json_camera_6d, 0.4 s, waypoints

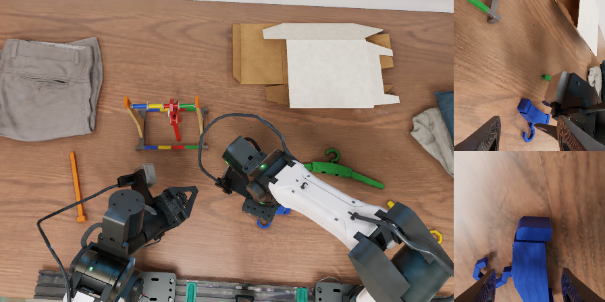R 80 113 880, 2 31 95, 39 -88 28, 46. L -82 90 796, 58 -39 71, 61 -37 -70, 40. Camera 921, 0 -30 -96
{"right": {"position": [0.080, 0.113, 0.880], "rotation": [-0.919, -0.370, 0.138, 0.395, -0.877, 0.275], "gripper": 0.046}, "left": {"position": [-0.082, 0.090, 0.796], "rotation": [-0.539, -0.842, -0.023, 0.610, -0.371, -0.700], "gripper": 0.040}}

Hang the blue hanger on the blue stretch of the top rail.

{"right": {"position": [0.077, 0.120, 0.911], "rotation": [-0.919, -0.373, 0.129, 0.395, -0.876, 0.277], "gripper": 0.046}, "left": {"position": [-0.082, 0.090, 0.796], "rotation": [-0.540, -0.841, -0.021, 0.609, -0.373, -0.700], "gripper": 0.042}}
